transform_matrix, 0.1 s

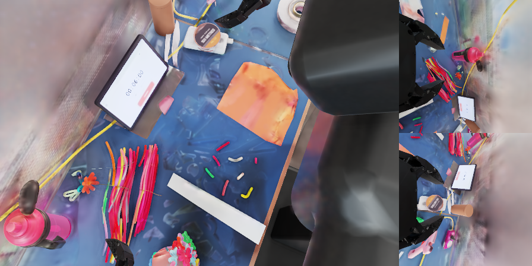R 343 -374 186, 71 27 -65, 31 -95 -6, 96. L 334 324 202, 68 -26 -69, -26 -96 11, 94. Camera 147 188 949, 12 -27 -96, -92 -40 0
right matrix: 0.635 0.314 0.706 0.343 0.163 -0.948 0.275 -0.374 0.755 -0.060 -0.653 0.186; gripper: 0.096
left matrix: 0.685 -0.264 0.679 0.334 -0.109 -0.959 -0.263 0.324 0.721 0.107 -0.685 0.202; gripper: 0.094

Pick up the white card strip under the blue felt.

right matrix: 0.667 0.312 0.677 0.330 0.160 -0.947 0.279 -0.353 0.728 -0.078 -0.681 0.182; gripper: 0.091
left matrix: 0.696 -0.271 0.665 0.329 -0.102 -0.954 -0.282 0.319 0.711 0.128 -0.691 0.211; gripper: 0.088
